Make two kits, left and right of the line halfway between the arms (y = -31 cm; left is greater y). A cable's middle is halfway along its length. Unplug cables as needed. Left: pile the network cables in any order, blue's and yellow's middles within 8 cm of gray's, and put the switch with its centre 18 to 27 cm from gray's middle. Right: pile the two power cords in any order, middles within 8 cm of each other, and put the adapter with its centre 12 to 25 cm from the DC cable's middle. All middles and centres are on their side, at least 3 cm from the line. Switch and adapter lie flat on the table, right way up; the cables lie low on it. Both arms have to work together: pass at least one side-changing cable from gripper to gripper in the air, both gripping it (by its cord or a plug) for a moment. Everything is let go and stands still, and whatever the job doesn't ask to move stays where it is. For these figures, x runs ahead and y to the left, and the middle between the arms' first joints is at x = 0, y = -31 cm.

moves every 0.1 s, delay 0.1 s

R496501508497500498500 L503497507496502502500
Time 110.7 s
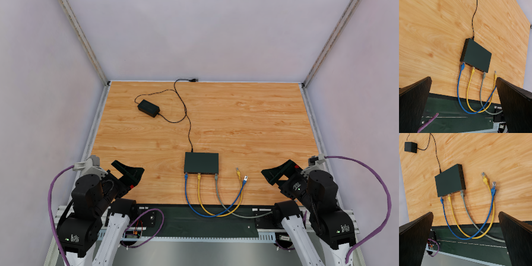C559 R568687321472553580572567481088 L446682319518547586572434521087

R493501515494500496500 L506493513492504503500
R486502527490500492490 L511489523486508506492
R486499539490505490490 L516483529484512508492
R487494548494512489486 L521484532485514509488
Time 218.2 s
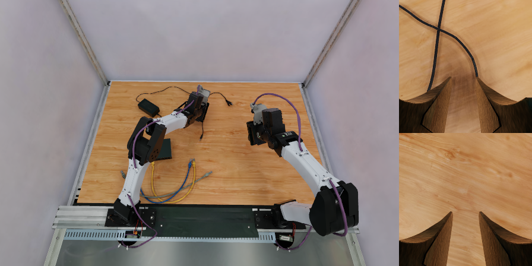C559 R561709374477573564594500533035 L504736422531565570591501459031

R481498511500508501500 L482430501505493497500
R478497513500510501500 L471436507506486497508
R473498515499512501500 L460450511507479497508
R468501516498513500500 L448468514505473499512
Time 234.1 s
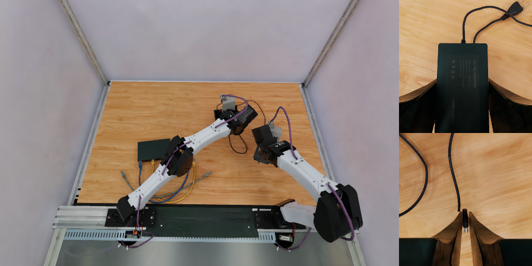C559 R572723354518586549593502463008 L530723404475556579596501529056

R499515470496504499493 L505492507
R500514476496504499493 L499491507501501500490
R502515479496503499493 L495488507502500500490
R502515481495502498493 L493485507502499499490
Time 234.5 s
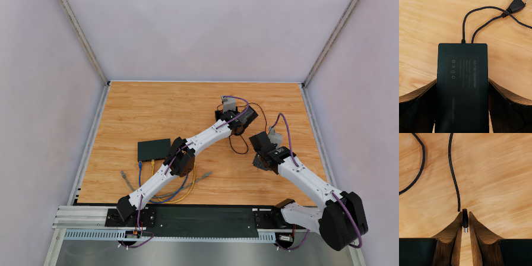C559 R571723347519586548592502460008 L530726406474556579596503529056

R501514482496501498493 L493485507
R501513483496501498493 L495480508503499497490
R501514483496501498493 L496478508504499497490
R502514483495501498493 L498473508505499496490
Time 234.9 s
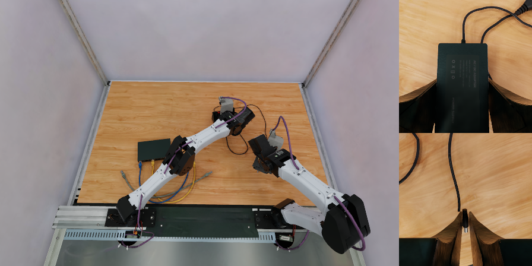C559 R571724345520586548591503458008 L527731407471557577595506531056

R502514486495500498493 L500471507505499495490
R502513488495500498493 L502470505505500495490
R502513490496500498493 L503468505505500495490
R502513490496499498493 L504468504505500495490
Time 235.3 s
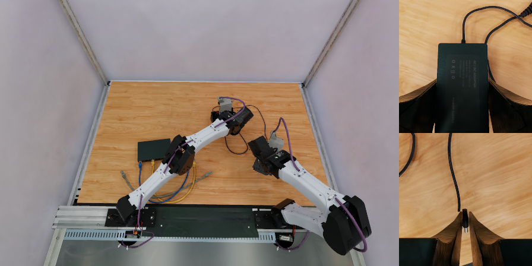C559 R571724343520586547590503457008 L525732407470557576594507532056

R502513490496499498493 L504465505505500495490
R501512491496498498493 L504465505505500495490
R501512491496499498493 L504465505505500495490
R501513491496499498493 L504467505505500495490
